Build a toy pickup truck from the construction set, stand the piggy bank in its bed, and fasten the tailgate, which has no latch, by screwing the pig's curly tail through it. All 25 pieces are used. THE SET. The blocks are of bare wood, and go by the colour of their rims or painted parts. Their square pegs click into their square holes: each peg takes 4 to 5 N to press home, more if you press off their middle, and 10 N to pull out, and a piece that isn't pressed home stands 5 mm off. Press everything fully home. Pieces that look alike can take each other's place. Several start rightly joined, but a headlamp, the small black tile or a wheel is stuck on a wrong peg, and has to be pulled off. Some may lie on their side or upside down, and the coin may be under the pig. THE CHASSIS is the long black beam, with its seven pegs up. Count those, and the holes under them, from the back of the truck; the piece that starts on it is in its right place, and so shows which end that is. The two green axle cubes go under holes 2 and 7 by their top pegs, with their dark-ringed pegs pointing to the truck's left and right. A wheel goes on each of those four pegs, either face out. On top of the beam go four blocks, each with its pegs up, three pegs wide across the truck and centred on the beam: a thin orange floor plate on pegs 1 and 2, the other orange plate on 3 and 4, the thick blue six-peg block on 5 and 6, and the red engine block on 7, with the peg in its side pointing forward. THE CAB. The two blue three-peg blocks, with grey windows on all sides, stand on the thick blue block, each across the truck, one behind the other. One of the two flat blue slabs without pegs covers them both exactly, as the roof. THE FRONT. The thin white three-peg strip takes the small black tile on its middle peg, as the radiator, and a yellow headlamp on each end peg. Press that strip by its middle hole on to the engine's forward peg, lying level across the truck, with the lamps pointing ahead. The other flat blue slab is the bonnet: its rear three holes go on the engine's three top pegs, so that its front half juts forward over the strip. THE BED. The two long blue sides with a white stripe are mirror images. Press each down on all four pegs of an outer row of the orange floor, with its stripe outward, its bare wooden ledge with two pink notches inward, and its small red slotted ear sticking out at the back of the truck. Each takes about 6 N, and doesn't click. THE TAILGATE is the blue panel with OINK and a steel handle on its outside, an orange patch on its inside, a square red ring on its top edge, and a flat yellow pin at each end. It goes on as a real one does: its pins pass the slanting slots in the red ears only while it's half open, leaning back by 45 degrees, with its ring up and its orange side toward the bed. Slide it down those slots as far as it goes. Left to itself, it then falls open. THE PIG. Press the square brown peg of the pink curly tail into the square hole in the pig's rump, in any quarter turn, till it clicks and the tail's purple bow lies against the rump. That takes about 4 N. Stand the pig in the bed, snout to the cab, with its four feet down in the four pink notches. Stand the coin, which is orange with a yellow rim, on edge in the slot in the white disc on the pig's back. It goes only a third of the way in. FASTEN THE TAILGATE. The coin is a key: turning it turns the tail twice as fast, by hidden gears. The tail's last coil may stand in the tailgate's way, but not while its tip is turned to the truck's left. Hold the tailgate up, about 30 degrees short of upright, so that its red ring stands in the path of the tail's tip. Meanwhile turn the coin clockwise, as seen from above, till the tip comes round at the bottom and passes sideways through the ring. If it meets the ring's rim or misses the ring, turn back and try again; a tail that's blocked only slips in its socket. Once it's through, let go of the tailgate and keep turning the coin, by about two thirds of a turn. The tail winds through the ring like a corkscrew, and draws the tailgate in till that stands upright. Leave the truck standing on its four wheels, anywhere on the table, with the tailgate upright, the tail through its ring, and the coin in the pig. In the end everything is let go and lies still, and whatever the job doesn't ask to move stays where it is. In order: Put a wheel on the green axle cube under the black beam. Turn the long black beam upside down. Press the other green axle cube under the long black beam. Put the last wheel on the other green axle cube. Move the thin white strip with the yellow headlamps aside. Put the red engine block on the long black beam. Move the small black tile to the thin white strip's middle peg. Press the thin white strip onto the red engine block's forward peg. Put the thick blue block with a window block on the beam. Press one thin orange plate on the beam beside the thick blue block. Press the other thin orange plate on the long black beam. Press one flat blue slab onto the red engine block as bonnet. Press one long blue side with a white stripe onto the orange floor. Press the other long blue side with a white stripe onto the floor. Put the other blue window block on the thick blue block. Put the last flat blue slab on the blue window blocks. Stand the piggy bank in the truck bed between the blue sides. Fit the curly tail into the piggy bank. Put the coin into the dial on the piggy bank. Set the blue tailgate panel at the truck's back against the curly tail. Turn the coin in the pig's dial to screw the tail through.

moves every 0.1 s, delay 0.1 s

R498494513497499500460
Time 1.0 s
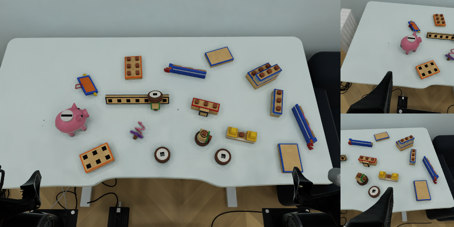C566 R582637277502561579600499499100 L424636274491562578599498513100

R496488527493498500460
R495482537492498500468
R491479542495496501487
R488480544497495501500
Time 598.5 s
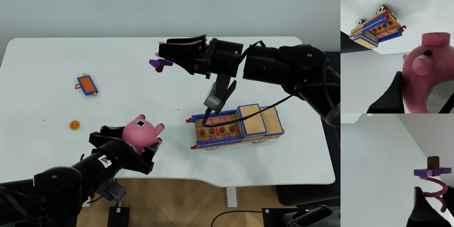C566 R500595324404513526471443423032 L489638297546570555415515551076

R487522474508492495490 L511479505506503496490
R491513482506495497490 L509480506505502496490
R493508486505496499490 L508480507505501496490
R494506488505496500490 L508480507504501495490
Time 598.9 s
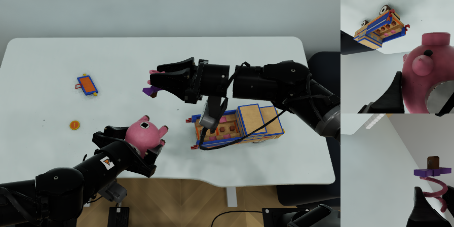C566 R497602317403518519475448418032 L489638297547569555416514553076

R494506488505497500490 L508481507504501495490
R494504489505497500490 L508480507504501495490
R495503491504498500490 L508480507504501496490
R496501494503499500490 L508480507504501496490
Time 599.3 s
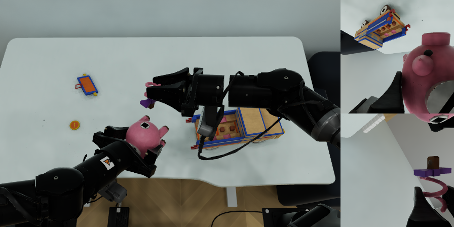C566 R495606312403519514478453415032 L490637297547569555417514553076

R497501495503499501490 L507481507504500495490
R497500496503499501490 L507482507504500495490
R497501496 L506482507504500495490
R497500496502499501490 L506482507504500496490
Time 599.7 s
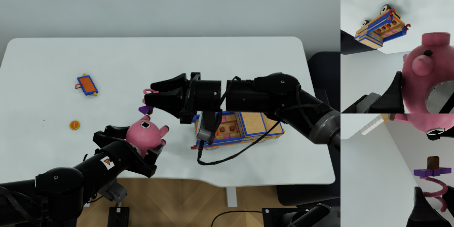C566 R494607310403520512480454413032 L490637297547569555417514553076

R497499498 L506482507504500496490
R498497500 L507482507504500496490
R499496501 L506482507504500496490
R499496502 L506482507504500496490
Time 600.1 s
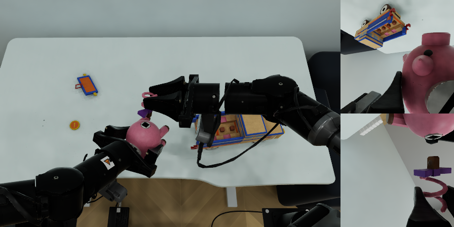C566 R493608309403520511481455413032 L490637297547569555417514553076

R499497502 L506482507504500496490
R499497502 L506482507504500496490
R499497502 L506482507504500496490
R499497502 L505484506504500496490
R499497502 L503489505502500497490
R499497502 L501494503
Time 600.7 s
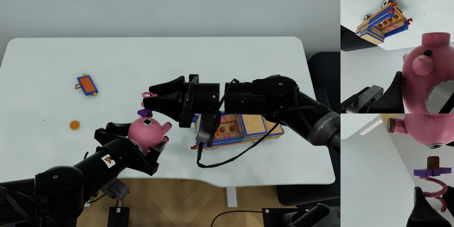C566 R493608309403519511481455413032 L492634298549566557417515554076

R499498501 L501495501
L502496500
L502496500
L501496500
L501496501
L501496501
L501497500
L501497500
L501497500
L501497500
L501497500
L501497500
L501497500
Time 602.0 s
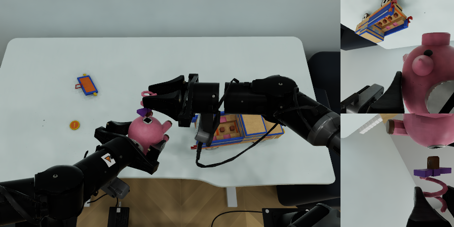C566 R493607310403519512481455413032 L492634299549566557417515554076

L501497500
L501497500
L501498500
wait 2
R501501498501497501490
R502503495501494503490
R502503494501493503490
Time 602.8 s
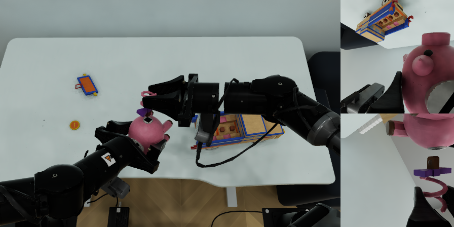C566 R493608309402518510483456412032 L492633299550566557417515554076

R503502495500495503490
R503503497
R502503498
R502503498
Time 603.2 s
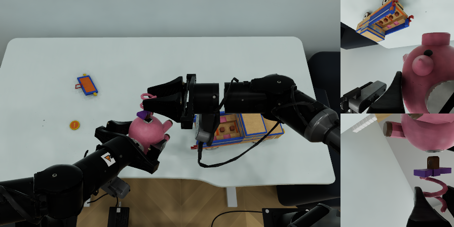C566 R493607308401516507487457411032 L492633299550565557417516554076

R502503498
R502503498
R502503498
R502503498
R502502499
R502501500
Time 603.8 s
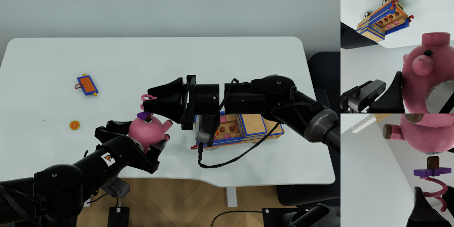C566 R493608308401516506488456411032 L492633299550565557417516554076

hold
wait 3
R500502499
R500503498501499499490
R499504498
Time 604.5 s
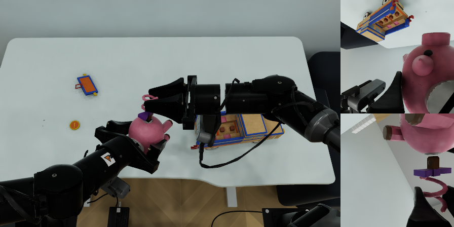C566 R493608308401516506488456411032 L492633299550565557417516554076

R499505498501498499490
R499504498
R500502498
R500501498
